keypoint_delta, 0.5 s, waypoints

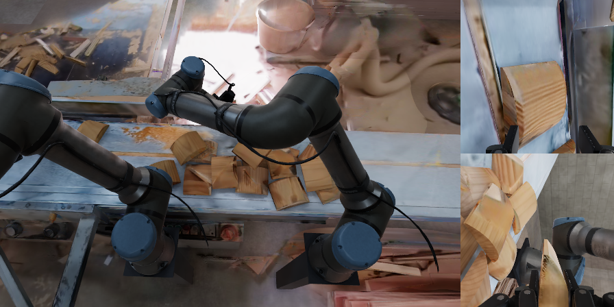R 85 775 521, 83 22 -52, 22 -97 -7, 28. L -763 862 553, 18 67 72, 16 -75 65, 60. Camera 1037, 1 86 50, 100 -1 0

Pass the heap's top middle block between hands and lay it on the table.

R525435483548444605531497608 L500500500500500500500500500
